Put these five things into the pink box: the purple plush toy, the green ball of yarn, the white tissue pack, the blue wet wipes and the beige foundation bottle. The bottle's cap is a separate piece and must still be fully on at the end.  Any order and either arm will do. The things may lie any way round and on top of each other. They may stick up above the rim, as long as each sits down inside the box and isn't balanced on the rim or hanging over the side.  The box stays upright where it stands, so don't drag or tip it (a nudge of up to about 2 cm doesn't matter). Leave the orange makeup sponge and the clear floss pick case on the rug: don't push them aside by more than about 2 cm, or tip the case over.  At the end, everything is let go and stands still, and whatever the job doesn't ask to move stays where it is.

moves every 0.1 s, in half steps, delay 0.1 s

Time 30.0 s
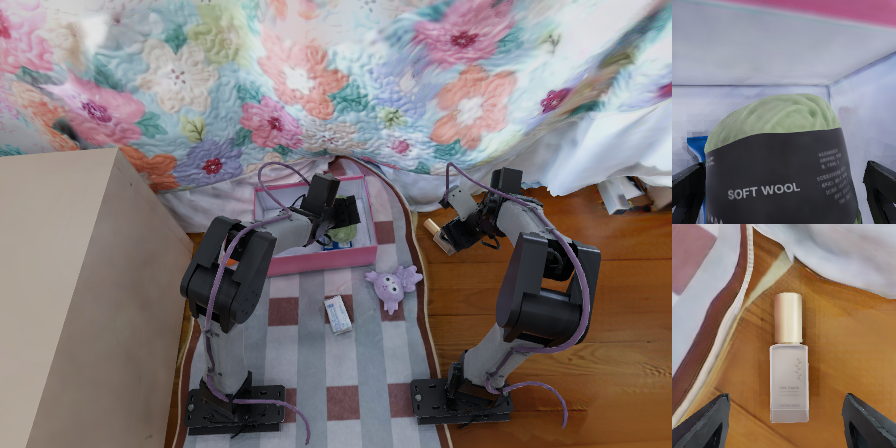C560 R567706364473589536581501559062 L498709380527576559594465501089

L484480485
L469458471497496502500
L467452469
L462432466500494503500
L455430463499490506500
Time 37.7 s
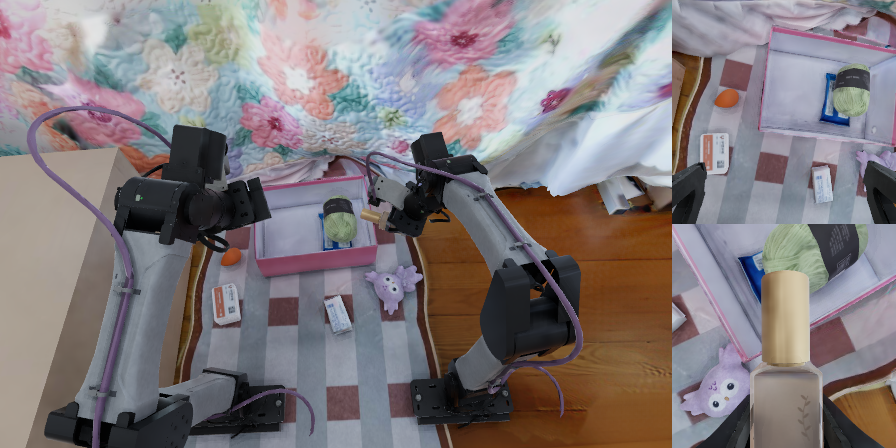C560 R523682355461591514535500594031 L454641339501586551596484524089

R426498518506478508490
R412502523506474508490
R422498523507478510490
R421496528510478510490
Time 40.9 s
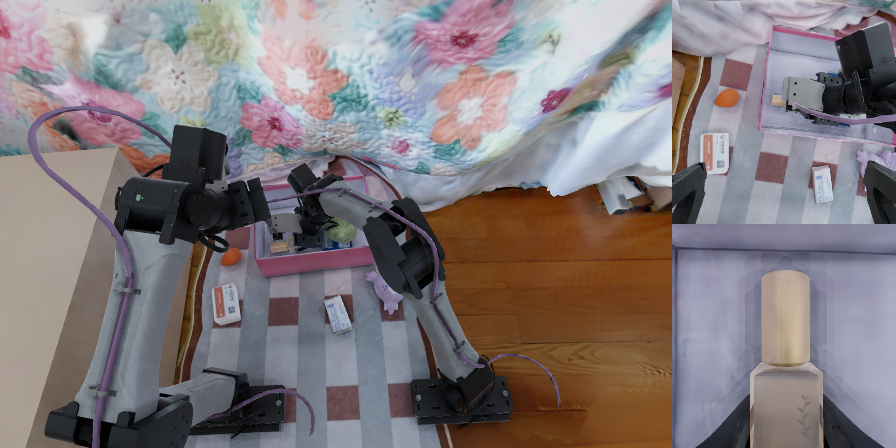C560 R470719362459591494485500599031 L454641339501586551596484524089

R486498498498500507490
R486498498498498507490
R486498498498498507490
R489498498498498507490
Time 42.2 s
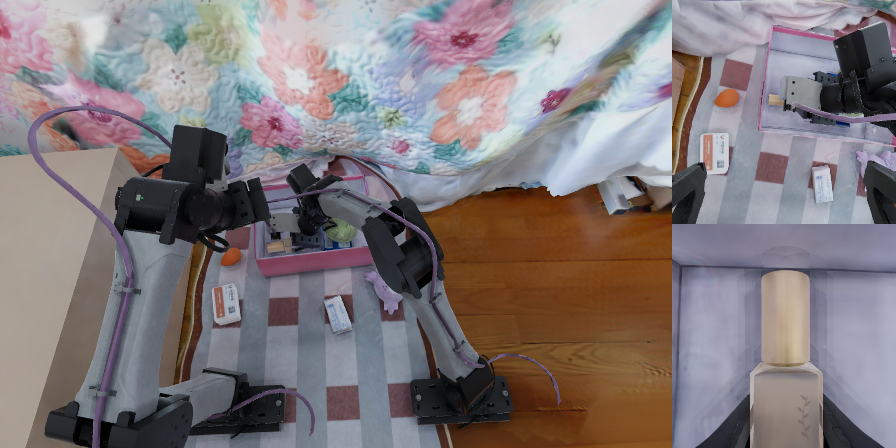C560 R468719361455589492485501599031 L454641339501586551596484524089

hold
R503500500502500499517 L500500500500500500483
R503500500502500499517 L500500500500500500483
R503500500502500499516 L500500500500500500491
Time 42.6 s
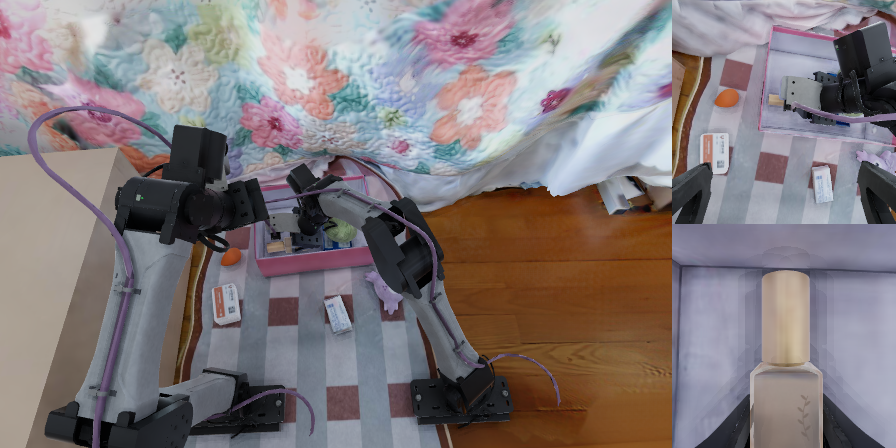C560 R468719362455589492485501599046 L454641339501586551596484524073

hold
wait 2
R507470502
R512442506499498498500
R512436506
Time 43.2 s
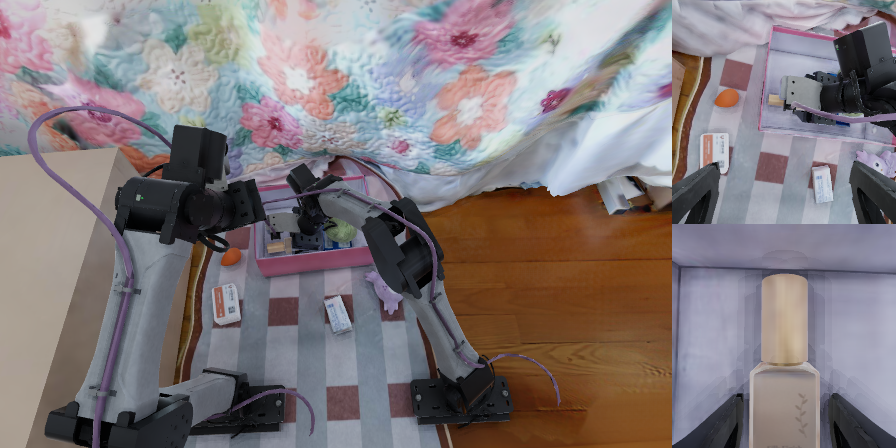C560 R468718362456589492484501599047 L454641339501586551596484524073

R516416505
R527410500499496498500
R534392499499494498500
R528402501
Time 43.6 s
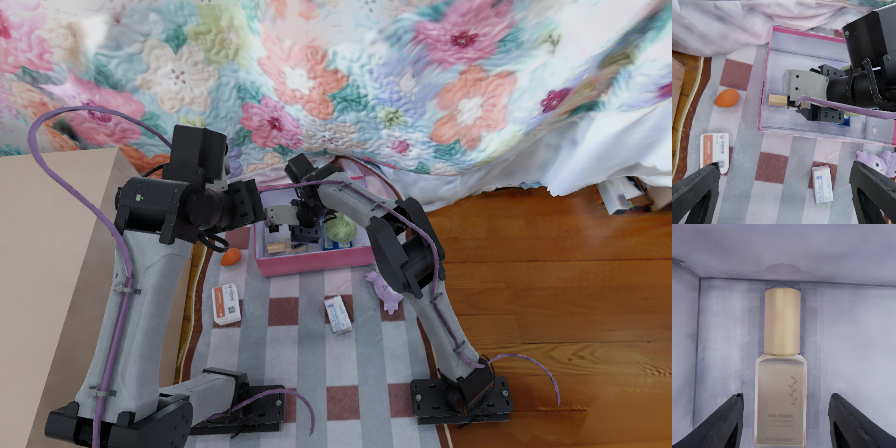C560 R469709363457590491483501598047 L454641339501586551596484524073

R537402490501494502500
R549408476498492501500
R557404473497490500500
R549418479498492501500
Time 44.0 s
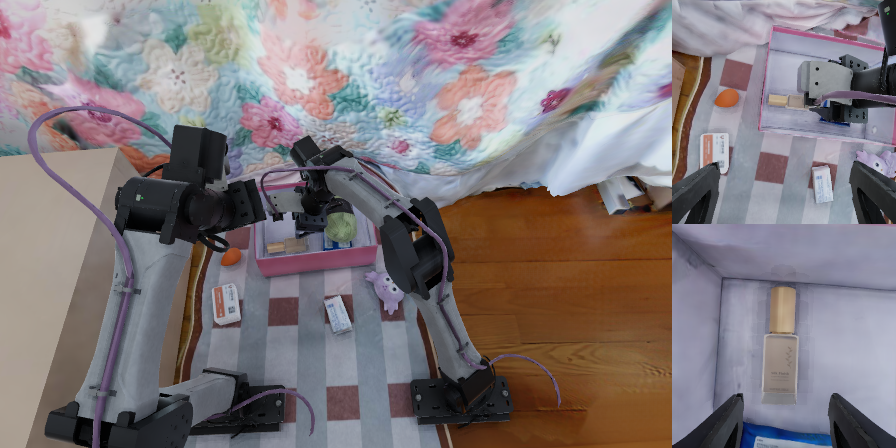C560 R474697363456590491480500598047 L454641339501586551596484524073

R559430471500492500500
R568444457498492501500
R582452446497490500500
R567462456497492500500
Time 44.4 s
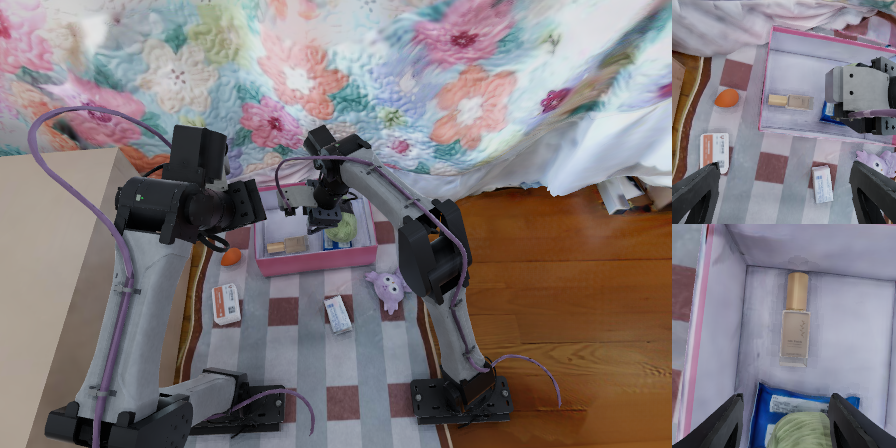C560 R483689359457590490477500597047 L454641339501586551596484524073

R567472456498492501500
R569486449498490501500
R581492442498490501500
R565484460502492503500
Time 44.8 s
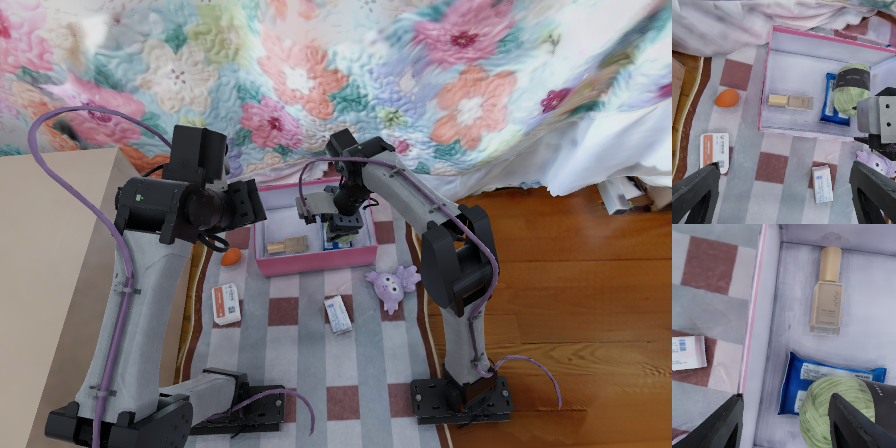C560 R494688351458590486474503597047 L454641339501586551596484524073

R561482465504492505500
R562486459504492505500
R576492448501492502500
R563490458501494502500
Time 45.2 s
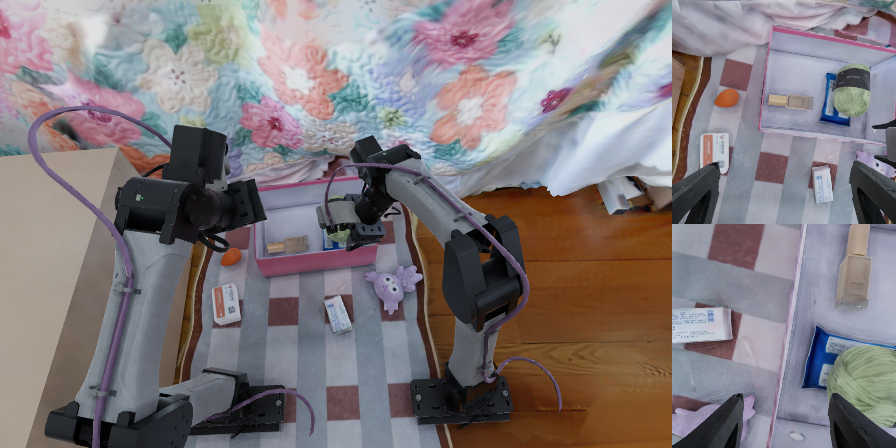C560 R505687346458590487473502596047 L454641339501586551596484524073

R551488467502494503500
R541492467500494503500
R550500460 L517522492501500502500
R559500459 L534546482
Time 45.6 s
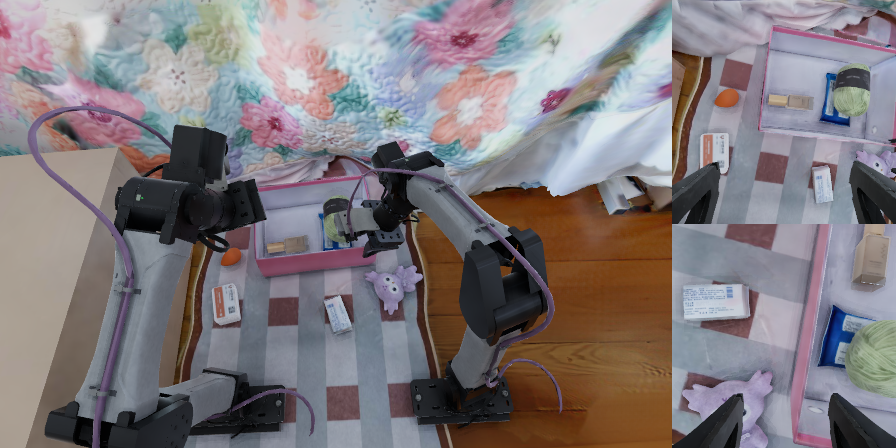C560 R512687343457590488471499596047 L454642339501586550596485525073

R548498464 L531542482502498503500
R535498469 L535532479508494504500
R524500472 L534528485513488508500
R526502471496496501500 L542544479512488509500
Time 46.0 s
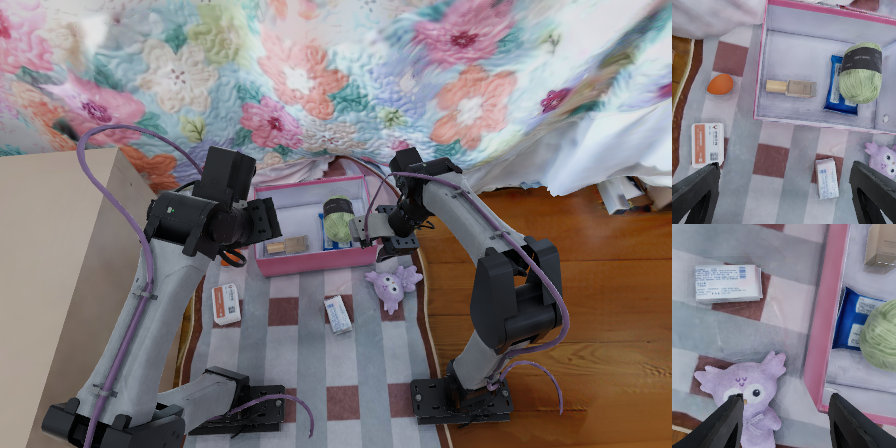C560 R518687341457590488471499596047 L461653335499588548597489523073

R521500475 L526532485510486507500
R521500475 L522530489512482509500
R521502475 L526532488514482509500
R525504477 L536548481511484512500
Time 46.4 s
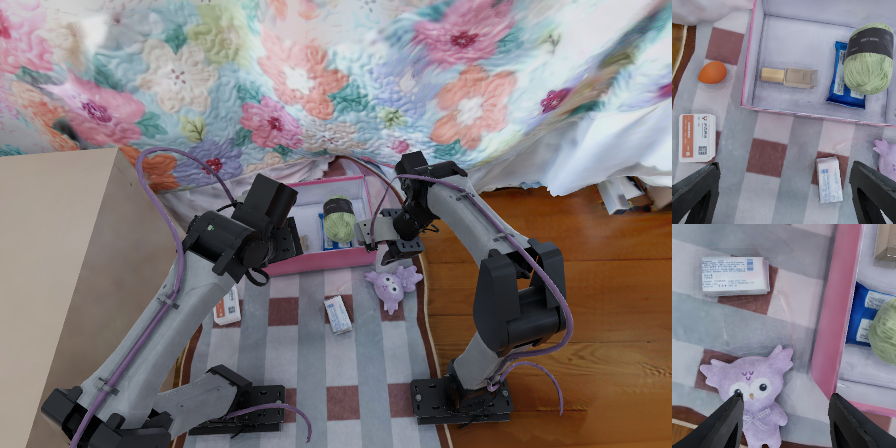C560 R520689339457590488470499595047 L467662331492587548597495525073

R520502480 L524536485510484510500
R518502481 L522536489512482509500
R520504480 L528544487510482510500
R523506481 L537560480508484511500
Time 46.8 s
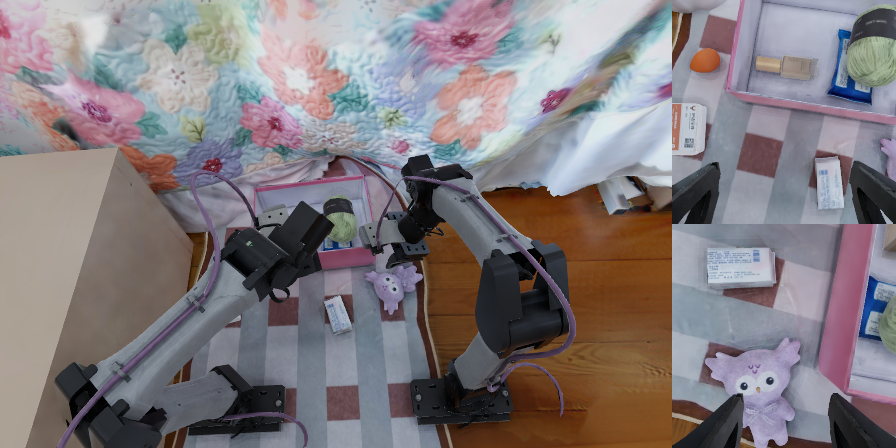C560 R523690338457590487470500595047 L473670328486585550596499529073

R520504483 L526546485507484510500
R531522485 L525544487508486504500
R544540485 L528544487508488501500
R546546485 L530544483508492501500
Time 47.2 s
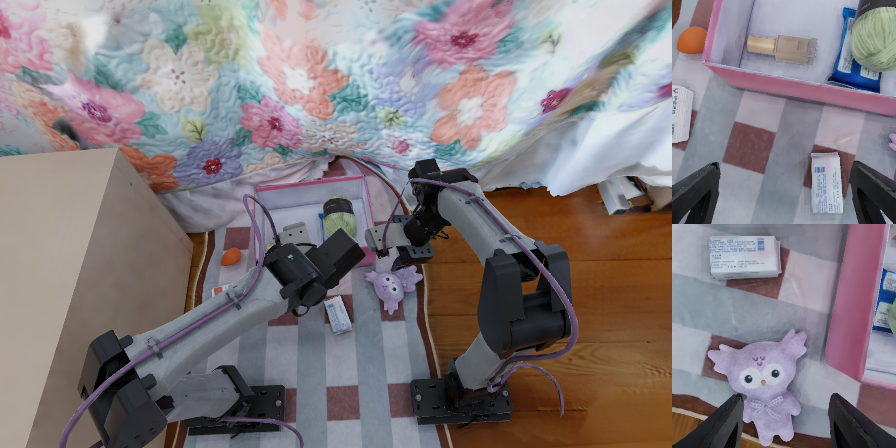C560 R528694337457589487471500596047 L480679324481585550595502532073

R542550493 L530548483507494502500
R536554501 L531544485506494501500
R530554500 L531546485506494501500
R523552498 L532550483506494501500
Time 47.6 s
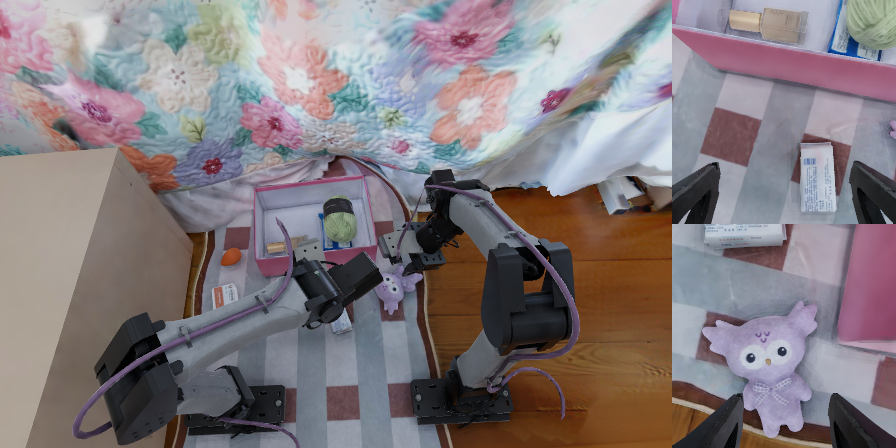C560 R534701338456589488471499596047 L486688321481584550595503533073

R514532495 L531550482507494502500
R508518491 L528546481507496502500
R506512488494498499500 L524538485506496501500
R506510485493500498500 L517530490506496501500
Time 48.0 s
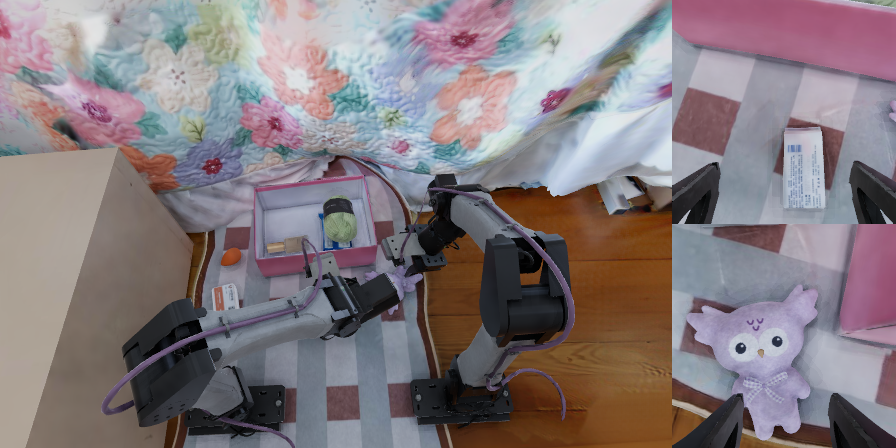C560 R534704340456589489470497595047 L492697318481584550594502533073

R507510482492500499500 L511522492504496502500
R507510482492500499500 L507518492504496505500
R505508486493500498500 L504514492505498506500
R503504490493500498500 L500512493503498508500
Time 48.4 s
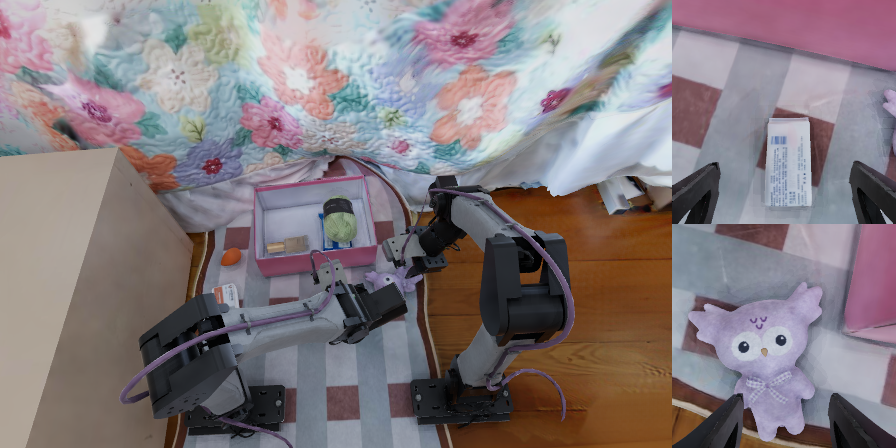C560 R535705339456589488470498595047 L495701317481584551594500534073

R501500492 L500512493503500508500
R502500493 L497512492503500508500
R502498496 L497512492503500508500
L494508492503500508500
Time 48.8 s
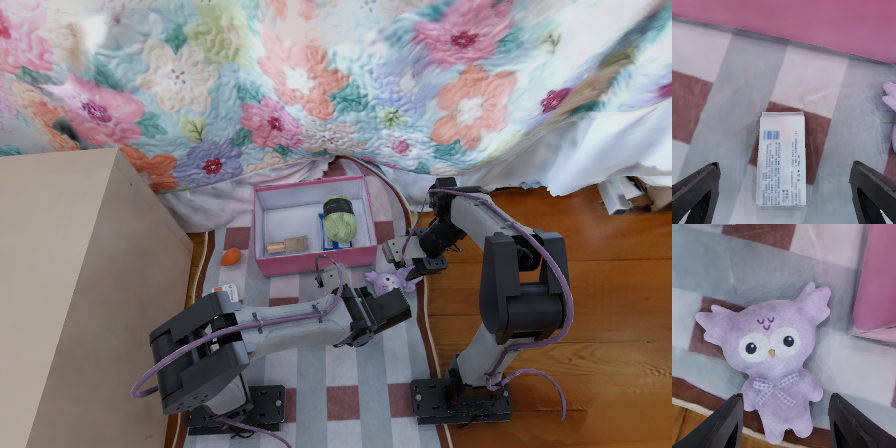C560 R535705337457589486470501595047 L497704317482584551594499535073

L491502494503500508500
L488498497503500508500
R500498503 L488498497502500509500
R500498503 L485498496502500509500
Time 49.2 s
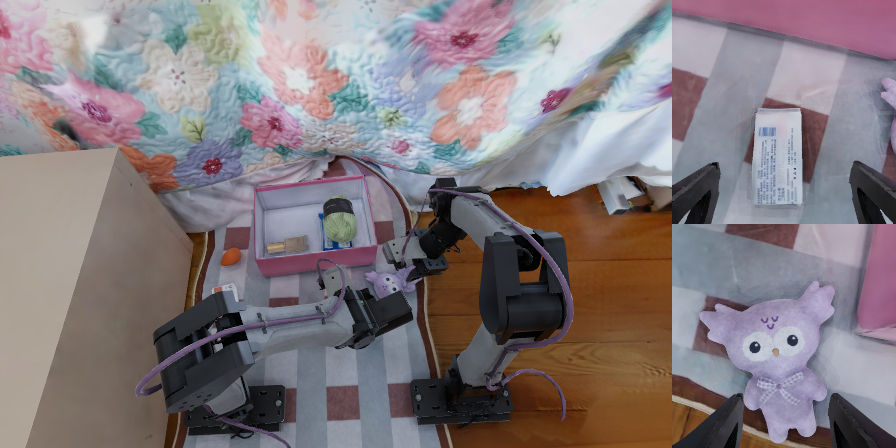C560 R535705337457589485470501595047 L497704317482584551594499535073

R500498503 L485498496502500509500
R500498503 L486498495502500509500
R498498504 L488500497502500509500
R500498503 L490500497500500507500
R501498504 L493500498
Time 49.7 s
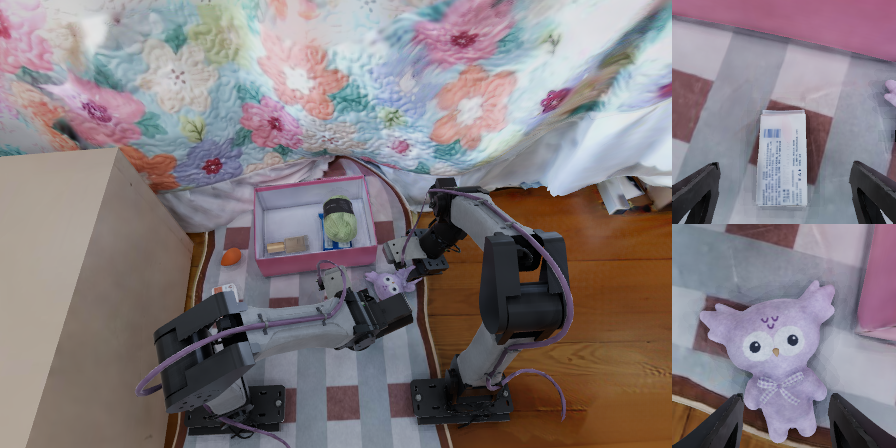C560 R535705337457589485470501595047 L496704316479583552594501535073

R501498504
R498498504
R498498504
hold
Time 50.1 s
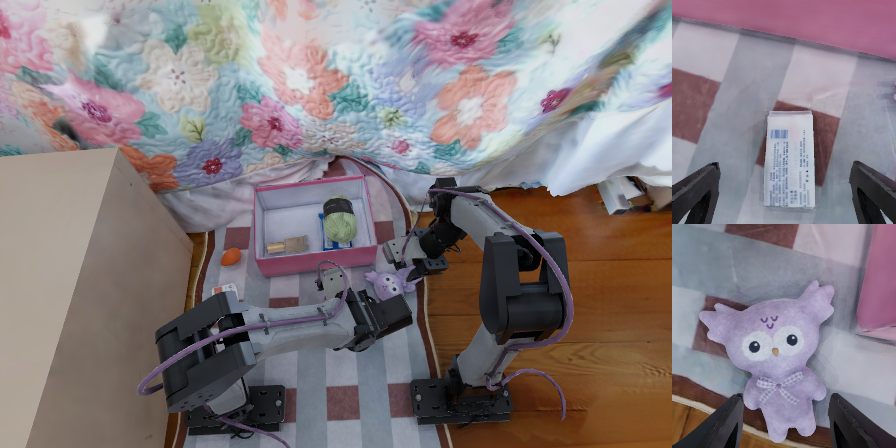C560 R535705338457589486470501595047 L495704316478583552594503535073

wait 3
L506522501500504497500
L509546498500506497500
L509544498500506497500
L509546506500506497500
L512540513501504494500
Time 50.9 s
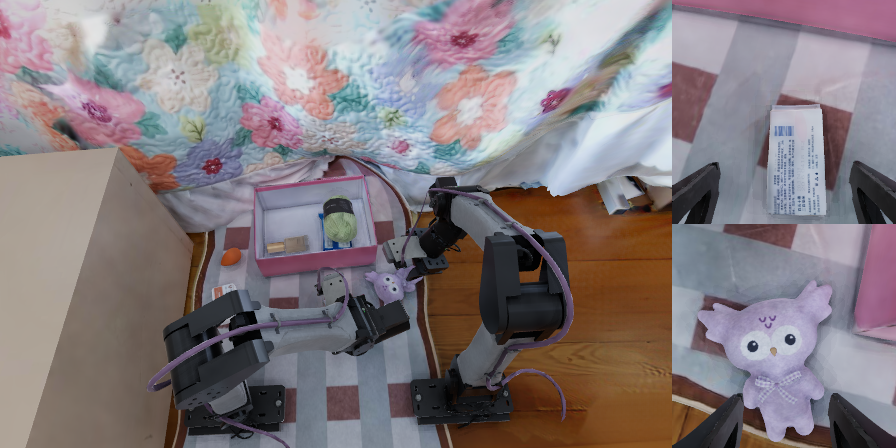C560 R535705338457589486470501595047 L495710315478583552594504534073

L511542514501504494500
L508540514
L506532515
L506526515501500494500
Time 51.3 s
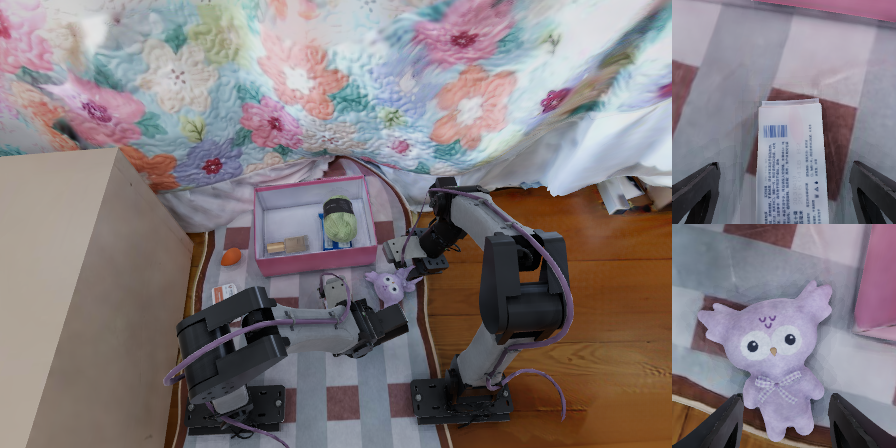C560 R535705338457589486470501595047 L495716316479583552595504532073

L506522511
L504522509
L502522509
L500524510
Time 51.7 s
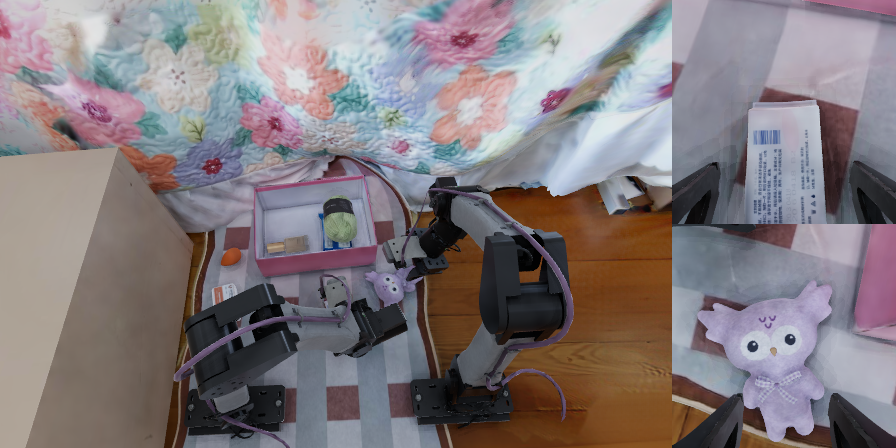C560 R535705338457589486470501595047 L496719317480583553595503532073

L500518510
L500512507
L502506506
L501504504
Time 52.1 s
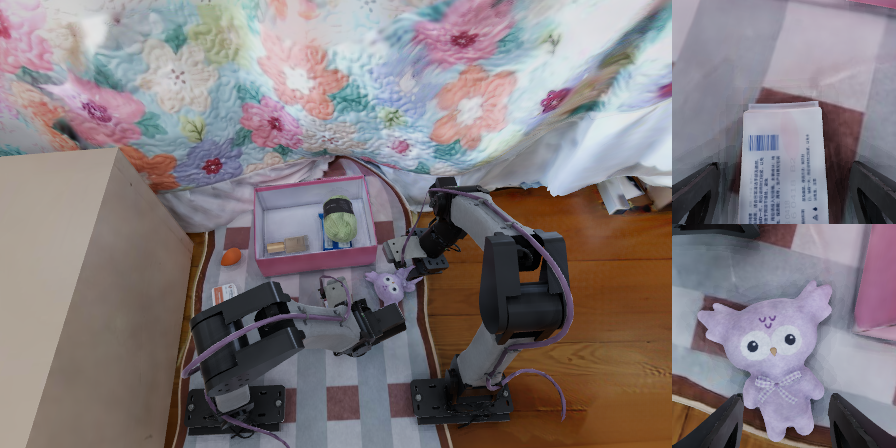C560 R535705338457589486470501595047 L496720317480583553595502532073

L498504504
L498506504
L500504503
hold
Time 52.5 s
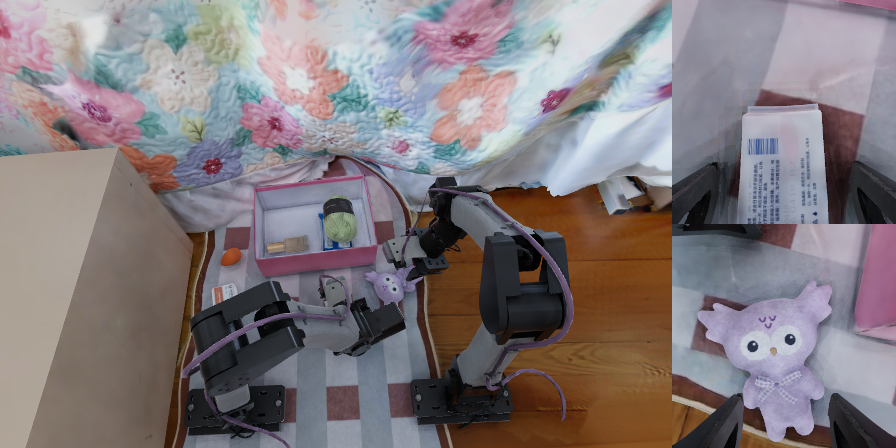C560 R535705338457589486470501595047 L496721318480582553595502532073

hold
hold
hold
hold
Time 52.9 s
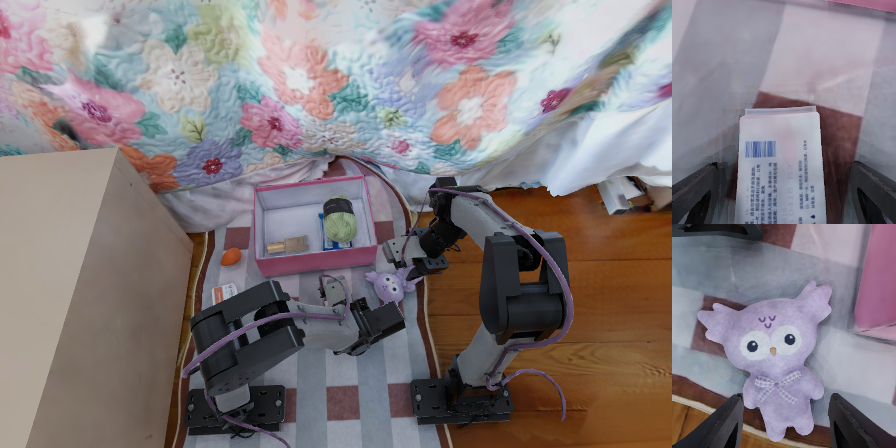C560 R535705338457589486470501595047 L496721318481583553595501532073

R500500500501500502535 L499502498499500498460
R500500500501500502535 L499502498499500498460
R500500500500500500518 L499500498500500500460
L500500500500500500461
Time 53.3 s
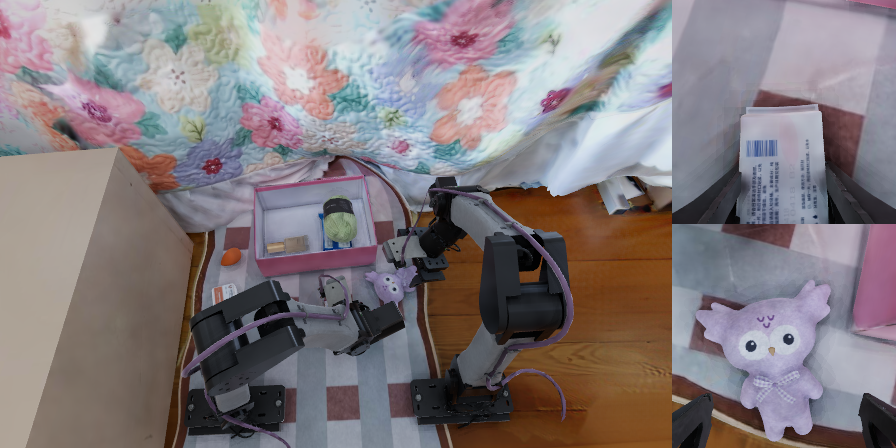C560 R535705338457589486470500595081 L496721318481583553595501532041

L500500500500500500461
L500500500500500500461
L493470500
L486442501
L484436502
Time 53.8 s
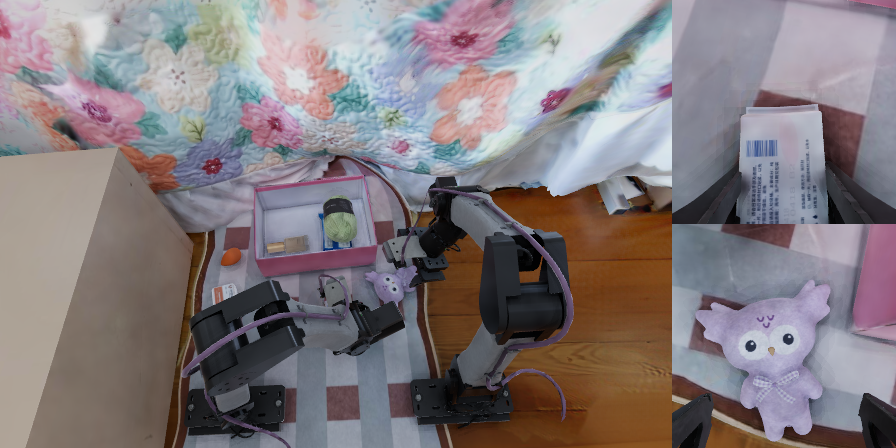C560 R535705338457589486470500595081 L495720318480583552595502532041

L483420508
L480414510500504500490
L480402513
L486416511
